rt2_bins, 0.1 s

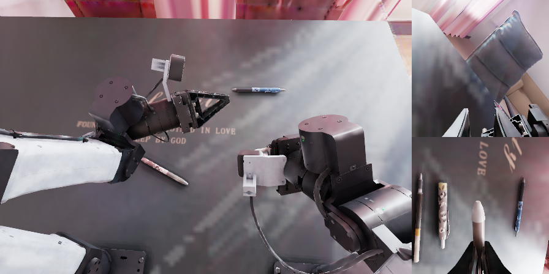R 243 -121 104, 62 28 -74, 74 12 66, 7. L 311 -9 178, 37 -93 -1, -61 -25 75, 22. Camera 59 -11 557, 41 6 -91, 7 -100 -3

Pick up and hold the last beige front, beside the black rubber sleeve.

0 134 130 132 131 114 130 255 128 128 128 128 128 128 197
